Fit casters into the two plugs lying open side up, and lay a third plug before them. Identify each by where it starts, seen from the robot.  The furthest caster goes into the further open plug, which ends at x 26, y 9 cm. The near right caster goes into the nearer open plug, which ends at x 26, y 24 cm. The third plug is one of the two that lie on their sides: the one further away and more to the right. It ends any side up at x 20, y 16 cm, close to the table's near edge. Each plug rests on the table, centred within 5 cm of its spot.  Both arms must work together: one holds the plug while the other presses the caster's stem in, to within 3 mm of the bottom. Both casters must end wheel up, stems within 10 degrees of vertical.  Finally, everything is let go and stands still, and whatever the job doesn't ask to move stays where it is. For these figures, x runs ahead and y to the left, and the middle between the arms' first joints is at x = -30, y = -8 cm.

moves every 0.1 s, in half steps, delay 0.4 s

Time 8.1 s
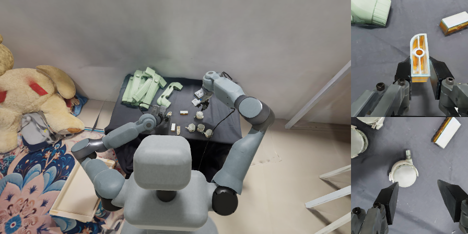C555 R540756440489599512442484580065e579653353 L486767438537568564590491458019e380729347

R502512504492500501500
R500518500490498501500
R502516502490500503500
R500516504492500503500
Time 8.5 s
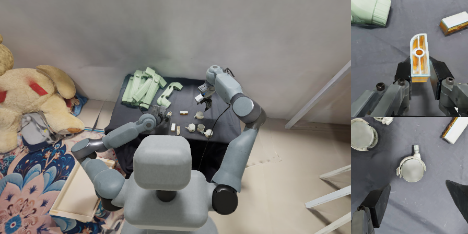C555 R543758440487599498441494581072e575660359 L486767438537568564590491458019e380729347

R502516504492500501500e475522518
R500510502494500500500e477512514
R504504504
R504502502
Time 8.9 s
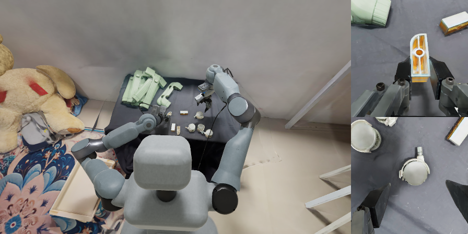C555 R543761440486599490441499581072e571664362 L486767438537568564590491458019e380729347

hold
hold
R498526498
R494548496
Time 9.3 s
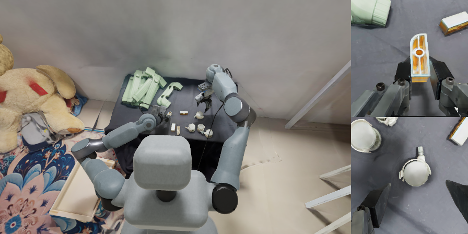C555 R543761440486598489441501581072e569666363 L486767438537568564590491458019e380729347

R495544490 Le491468509
R498524494 Le489458513
R498520498 L496500502
R498530498
R496544494498500500491 Le492472507
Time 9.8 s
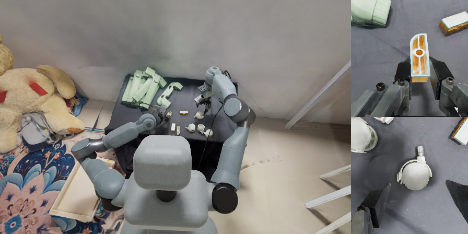C555 R542768439486598489441501581072e569667364 L487767438537568563590490458019e379727347

R493554492498500500491 Le491464509
R496536494500500500460 L494502502
R500512496500500498460 L496504500
R500498500500500500460 L498504500
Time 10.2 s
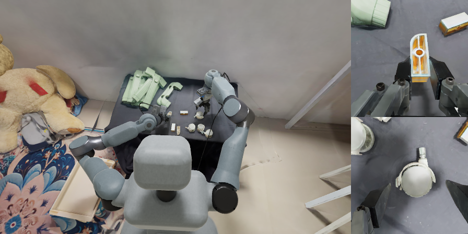C555 R541773439486598489441501581070e569669364 L487767438537568563590490458019e378722349

R502498502500500500460 Le494474504
R500478502500500500460 L494498500e490466503
R500458502500500500460 L486494501
R490442507516496503490 L486492497496508498490
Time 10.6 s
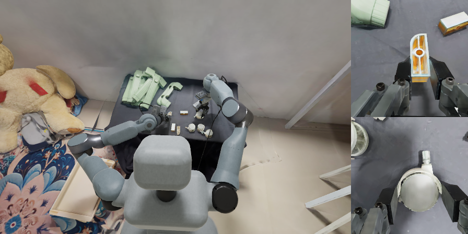C555 R541778438486598488441501581049e569671365 L487767438537568564590491457019e377718350

R485436507530490504490 L490494495490518497490
R469440494530488504490 L480490504490520499490e477454488
R451452492531486506490 L481488508492518499490e479448494
R443462492531486506490 L478492506492518499490
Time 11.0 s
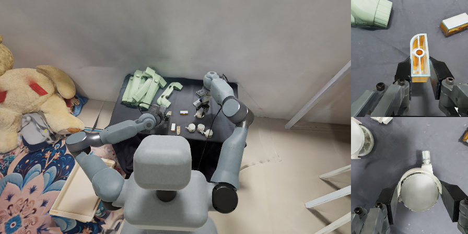C555 R540769440485599496440494580050e572664361 L486767436541569560587489453019e375712350

R443464494530488504490 L482496503490520499490
R439468495530488504490 L480494506490518499490
R440468497530486504490e524478470 L480492506492518499490e496452502
R438470497531486506490e524486474 L480492506492518499490e498432506
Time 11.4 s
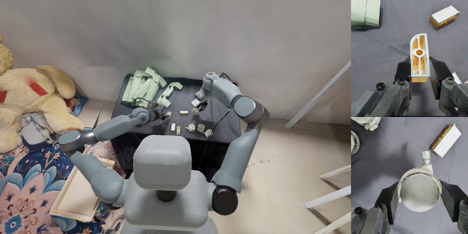C555 R533760442482597516434476572050e578652353 L485765436550572549580485442019e372706348

R434470497531488506490 L477492508492518501490
R435472495530488504490 L477494508492518501490
R436472497531486506490 L480494506490518499490e515444515
R438474497531486506490 L480492506490518499490e517448517
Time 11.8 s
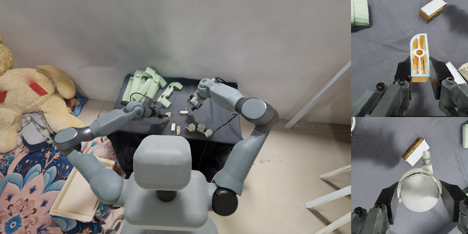C555 R521753443477590537430458558050e581646347 L484763435558574535569479431019e371699348

R438476499533488506490 L479492510492518501490
R434476497533488506490 L481494508492518501490
R433478495530488504490 L482492505490520499490
R431484493530488504490 L482492505490520499490e534456525
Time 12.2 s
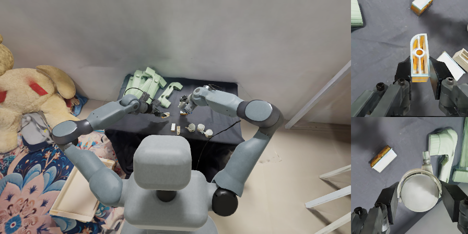C555 R507746445470576558427443537050e583644344 L482761434563575519556472422019e374688351

R433486493530488504490 L483492509492516499490e538450525
R459496491516492503490 L483496511496508500490
R465506489514492503490 L483498509496508500490
R461504493520492502490 L486496501494512498490
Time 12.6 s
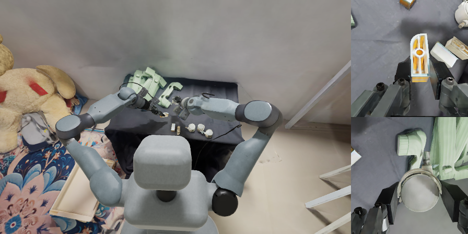C555 R494740446463559572427434516050e581644345 L480760433566575502542466416019e379682355

R459514485516492501490 L490494507496512498490e536470519
R477510492508496501490 L491498509e529464512
R489514491e501514510 L487498507496508502490
R493516490 L488498501494514500490
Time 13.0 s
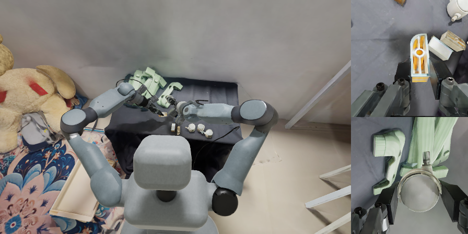C555 R486740444457548577428431502050e579647349 L479759433567574494534462414019e385677359

R493516490 L492498507496510500490
R496512494 L490500507
R493512492 L490500505e512484503
R493514490 L492498501e512480501
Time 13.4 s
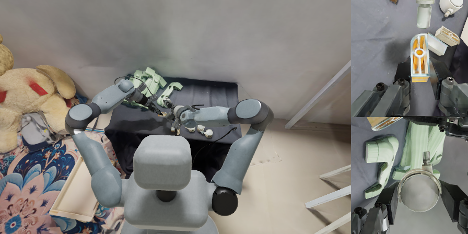C555 R483743442457546578428431500050e577649352 L478758432566574486527459413019e390673362

R493514490 L490498501
R495514492 L492496501
R496510496 L496498500
R498504498
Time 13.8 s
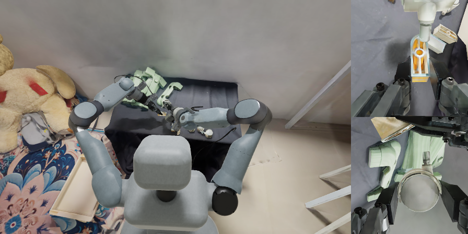C555 R483745441457546578428431500050e577651353 L477758433566574485527459413019e393672363

Le506492502
Le506492502
L496498500
hold
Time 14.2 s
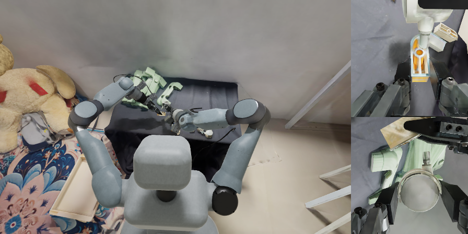C555 R482747440456546577428431500050e576651353 L477758433566574485527459413019e394671363

hold
hold
hold
R498514496
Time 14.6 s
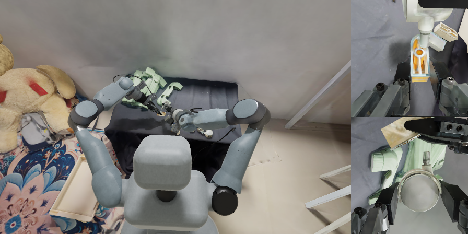C555 R482747440456546577428431500050e576652354 L476757433566574485527459413019e394670363

R495528492500500502490
R497530490
R497520490
R498510494
R498512494
R502510496
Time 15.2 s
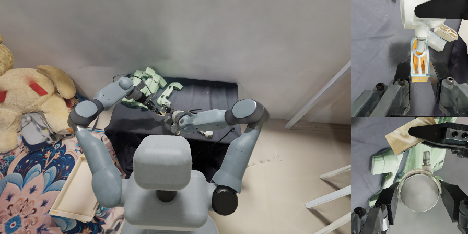C555 R481750439456545578428430500050e576654355 L476757433566574485527459413019e394670363

R504508496
R508510497
R510510497
R508506499500496494490
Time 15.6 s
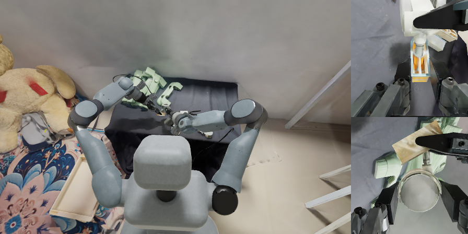C555 R481751439456545578429430500050e576655356 L476757433566574485527459413019e394670363

R504504500503494488490
R500502500506492477490
R496500500508488469490
R494500498507486467490
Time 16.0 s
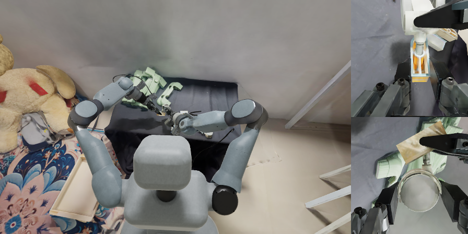C555 R482752439455545577427432497050e574653355 L476757433566574485527458413019e394670363

R494502498508488469490e472478496
R492506497506490475490e486496501
R492510495503492482490
R493516490501496488490
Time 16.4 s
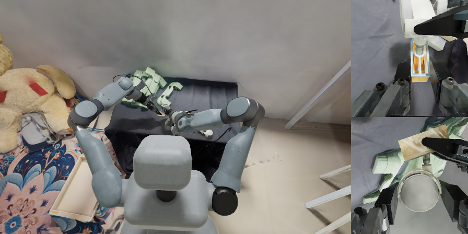C555 R480751439457549576417446488050e568648355 L476758433566574485527459413019e394670363

R495514490501498492490
R495514488e523526510
R497510492e537534509
R497514490496500500490
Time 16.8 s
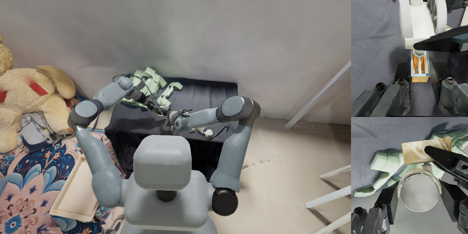C555 R478752437460552576411460481050e565647355 L476757433566574485527459413019e394670363

R497518488
R497520484494498498490e521524506
R497520484e527530508
R497518486
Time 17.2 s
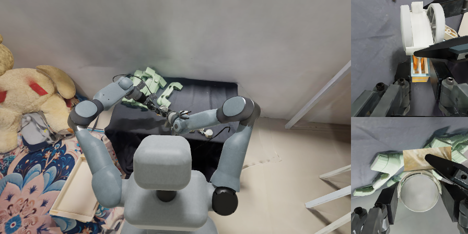C555 R478753437461552576410461480050e567649356 L476757433566574485527459413019e394670363

R499516488 L502498502
R499516488 L502498502
R499514488 L502498502
R499514488 L502498502
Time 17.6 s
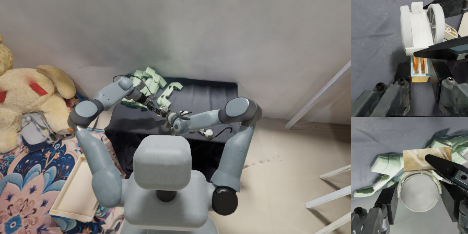C555 R478754437461552576410461480050e569652357 L476758432565574485527458413019e394670363

R499514488 L502496502
R499514488 L502498502
R499514488
R500506496498500500514
R500496504500500500513
R502496504500500500511
R498498498500498500505e524522502
R508486475e541512489 Le512488503
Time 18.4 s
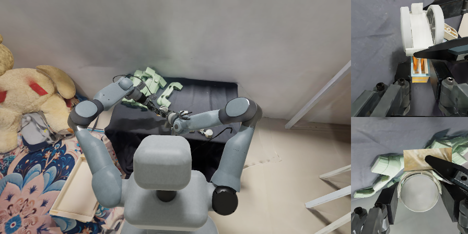C555 R478754437461552576410461481054e570653357 L476758433566574485527458413019e394670363

R520476450 Le514484503
R528470442498494496500 L474514498512494499490
R534472447497488492500 L454522498522486496490
R551486460495486488510 L445526486524484494490
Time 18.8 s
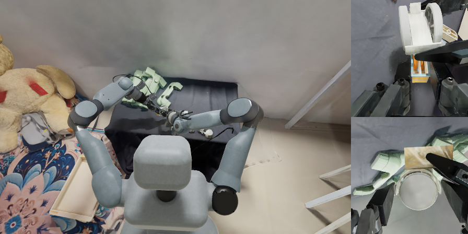C555 R480751435461552576410461480062e575652354 L477756433567573485526458413019e391669361

R560498467495486488510 L456526481523486492490
R566504475497488488507e558492447 L458528479523486492490
R568508477497488488500e556496448 L456532481524486494490
R566510477495488490500 L460534481526486494490
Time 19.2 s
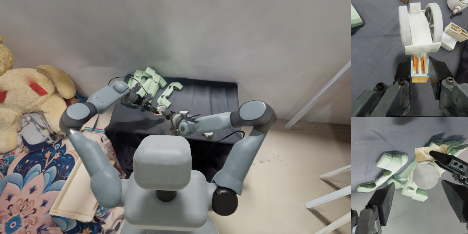C555 R487747425457556571410466473067e584648346 L468758435570571505534473410019e382669353

R567508479495486490500 L463538483526486494490e439548433
R567508481495488490500 L475546482521486492490e449554444
R561508485497492490500 L489546485519488492490
R543506491497494492500 L495538484514492495490
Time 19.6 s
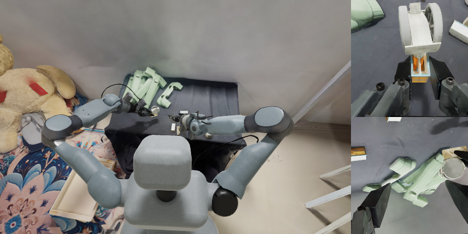C555 R499748421455560566411472465071e593645336 L460761435572565525543488410019e369673342

R531504492497490492500 L497532484
R530502494497488490500 L497534488
R522500500498494494500 L497524492
R518500501500498496500 L496524494
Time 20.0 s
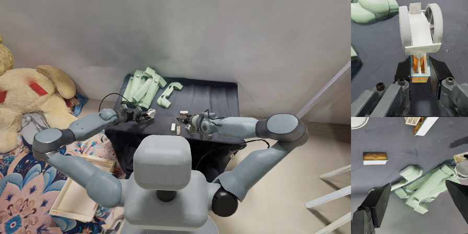C555 R510750417454565561412477458071e600644328 L456767434572556542551499414019e361681333

R520502496500496496500 L496524496
R520504494 L496526494
R520502498498498498500 L496524494
R518502497498498496500 L496522494
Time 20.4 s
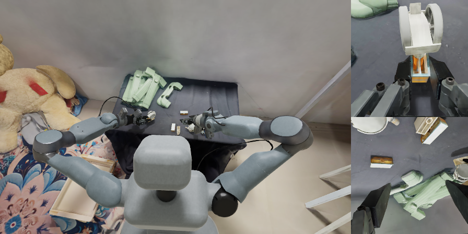C555 R514750416454568557414481453071e601643324 L456770433572555542551499414019e361682333

R518500499500498496500 L496522494
R516502497 L496522494
R510502499 L496518494498500504519
R506500502 L496514494498500504519
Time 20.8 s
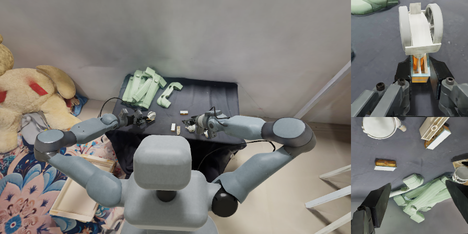C555 R517750415454570555415483451071e602643322 L456773433572555542551499414019e362683334

R504500502 L497512492498500502516
L499512492498502502506
L499512492
L497512492
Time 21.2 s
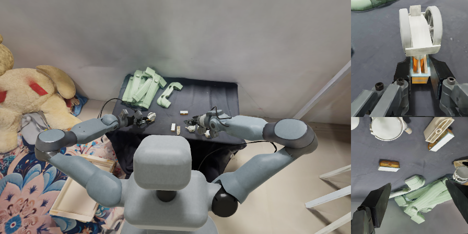C555 R518751415454570555415483450071e603643321 L455774434572555543551499414034e362683335

L496512494
L496512494
L495512492
L497512492
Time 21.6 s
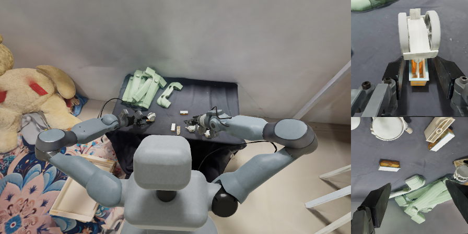C555 R519751415454570555415483450071e603643321 L456774434572556542551500414037e362683335

L497512492
L497512492
L497512492
L497512492
L498508494
L500504496
hold
R510502495500494496500 L483488487
R521504492498492494500 L466474479
R528502494498494494500 L456460475500488500500
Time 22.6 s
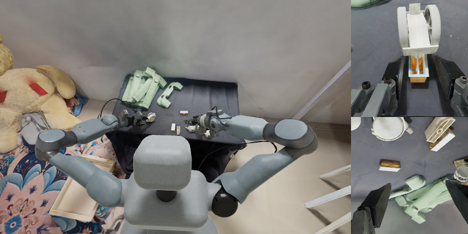C555 R519751415454570555415483450071e603643321 L455775433571556542551499414037e361683333

R528502494500494494500 L462452473500480500500
R528502494500492494500 L494440470500480498500
R528504494498492494500 L520432474500480498500
R528502494498494494500 L542430477502482498500e484518455
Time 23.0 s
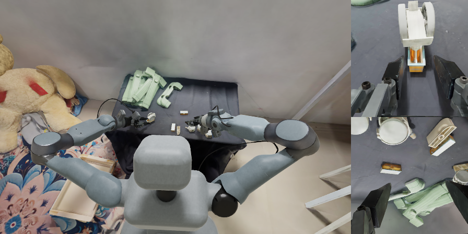C555 R523751413454573551417486446071e604642319 L448770429568557545556499417037e357683325

R528502494498494494500 L548432478502482498500e492516473
R528502494498494496500 L560450473500480498500
R528502494500494496500 L568462473500480500500
R528504494500492494500 L576478466500484502500
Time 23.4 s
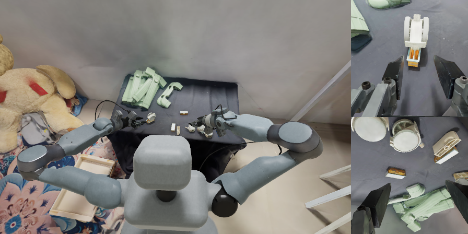C555 R528752412455575548419489442071e605642316 L448760426561557554567499426037e353685315

R527504492498492494500 L576486466500484500500
R530502494498494494500 L575498464500482500500
R528502494500494494500 L575504464500482500500e537498585
R526504494500494494500 L577510464498482500500e548506597
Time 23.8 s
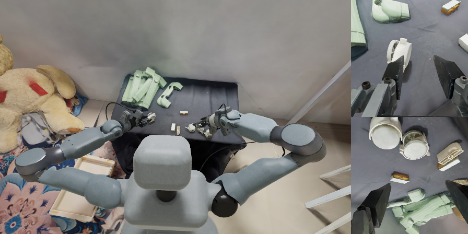C555 R534753410455578544423491437071e606641313 L461752421550557565580499440037e355684319

R527506492498492494500 L576512466498482500500
R528504494498492494500 L576512466498482500500
R528504496498494494500 L570514469498482500500
R528504494498494494500 L572516468500482500500
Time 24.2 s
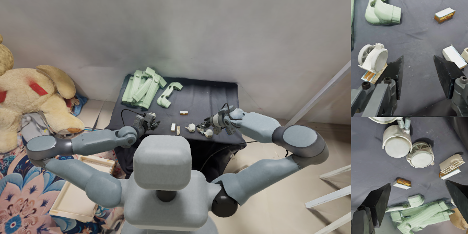C555 R539754408456580541426494433071e606641312 L474753416538558572589499453037e364682337

R527506492500492494500 L570518471500480500500e614534599
R526506494500494494500 L566518475498482500500e615532583
R520506494498496496500 L555516482498484498500
R516506497500496496500 L541512489500488498500
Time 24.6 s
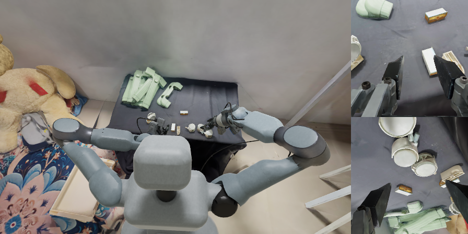C555 R545755406458583537430496429071e606640311 L487756410527558577595500468037e383684358

R516512495500494494500 L531512492498484500500
R513516493498492494500 L524510496498480500500e609446532
R510512497 L518506499500488500500e584428518
R504510500e504506504 L505498514506492504500
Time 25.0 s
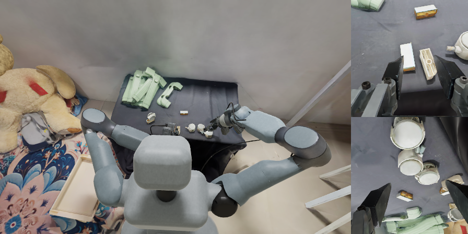C555 R549757405459585535433498426071e606640310 L497759406518559579598499479037e405685371

R500510500500498498500e504506504 L501512510500492502500
R500510498 L506514506500492500500
R500508498500496498500 L504514506500492500500e538482503
R500508498 L505512508500494502500
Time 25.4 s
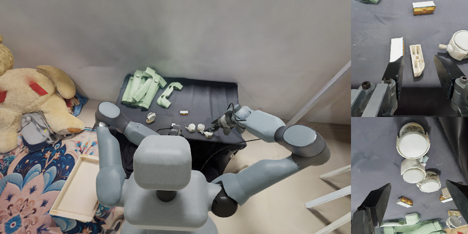C555 R551759404460586533435499424071e606640311 L500760405511559580599499487037e417680375

R500508500 L503512508500492500500
R498506500500498498500 L502510504
R498504500 L500502504
L498500504
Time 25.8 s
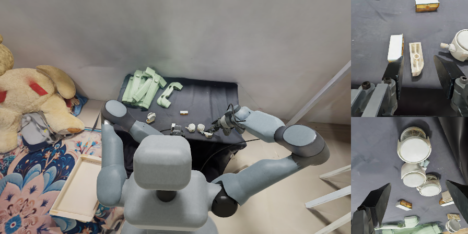C555 R551761404461586532436499423071e606641312 L501764406507559580600499492037e424679376

hold
hold
hold
hold
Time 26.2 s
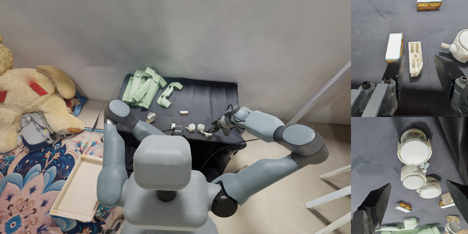C555 R551761404461587532436500423071e606641313 L502764407506559580600499494037e427679376

hold
R500524500500496500500 L497514508500496500500
R500548498500494500500 L497530514
R504542496498494500500 L497528512500494502500
R502522498498494500500 L499518508500494502500
R502520502 L503518510
R504528498 L499526512
R506542496500500500491 L499532516500500498495
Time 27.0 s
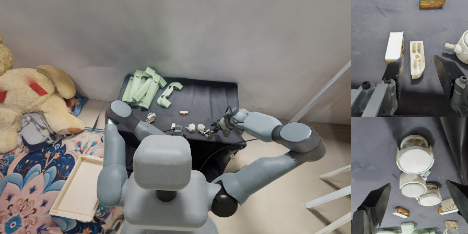C555 R551768403460587530440500420071e606643316 L501769409503559581600499497037e428680377

R508550495500500502491 L499536518500500498495
R506534494498500502460 L497524512500498500463e488536503
R504510498498502500460 L498508504500498500466e488528501
R502498502500500500460 L500500498498500500478
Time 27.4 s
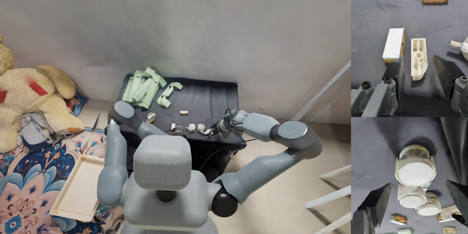C555 R552773404460587529441500419069e606646319 L502773411503559581600499497037e430683377

R500498502500500500460 L500500498500500500481
R500478502500500500460 L500488500500500500481
R500458502500500500460 L500476500500500500481
R492446501494506504490 L502468500502516506490
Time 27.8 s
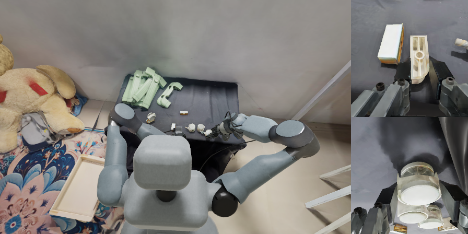C555 R552778403459587529441499419050e607647321 L501776413502559581600499498019e429687377

R484446497485512511490 L502468500507530513490e463470493
R470452500483512513490 L496470498507534515490
R462458505485512511490 L496472496507534515490
R454466500483512511490 L490470501507534517490
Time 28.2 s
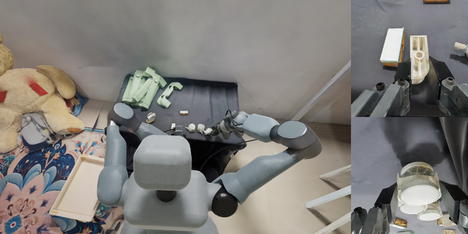C555 R551770402458587526439494421050e606645319 L502771413506558581600503491019e425684377

R452470500483512511490 L488474501507534517490
R450476500483512511490 L482474505507534515490
R448478498483512511490 L478480504507534517490
R448480496483512511490 L474482506507532517490
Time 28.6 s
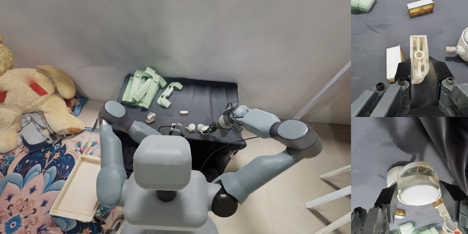C555 R542762402452586519433478429050e603643320 L502765413520555581593516467019e416675373

R448482498483512511490 L474486504507534517490
R448484498483512511490e466482527 L471486508507534515490
R448484498483512511490e460478527 L469490508507532515490
R450484496483512511490 L467490509507532517490e440472452
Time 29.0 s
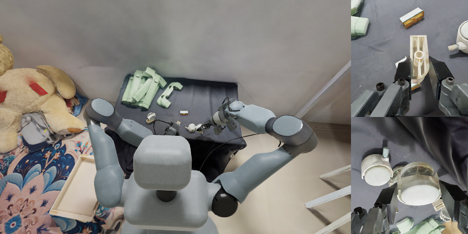C555 R533758401447584514430465438050e600641324 L500761414532554578581527448019e407666368

R450486496481512512490 L469492508507532517490e442476452
R446486496481512512490e462486525 L467490513507530515490
R446486498483512511490e456482525 L467492515507532517490
R450486496483512511490 L465490517509532517490
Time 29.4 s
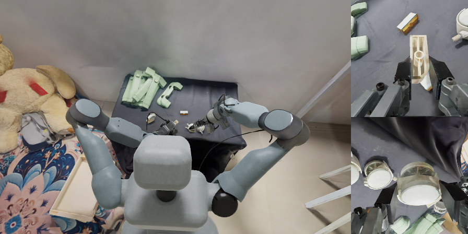C555 R521754400440580508428451450050e593638329 L496759415545554570561539431019e396658359

R450488496481514512490 L465490517509530517490
R448488498483512511490e460488521 L467492517509530515490e471486464
R446486496483512511490e456486522 L469492516509532515490e473492468
R450488498483512511490 L465492519507530515490
